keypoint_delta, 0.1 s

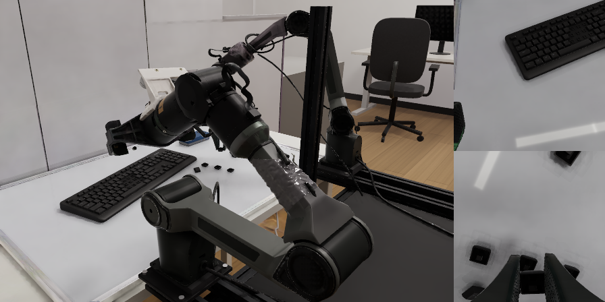R -18 406 1088, 2 100 2, 98 -1 -20, 15. L -153 227 631, -56 55 62, 76 5 64, 100. Camera 480, 0 36 93, 100 0 0

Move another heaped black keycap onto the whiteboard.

R482509464507501506497500507 L500500500500500500500500500
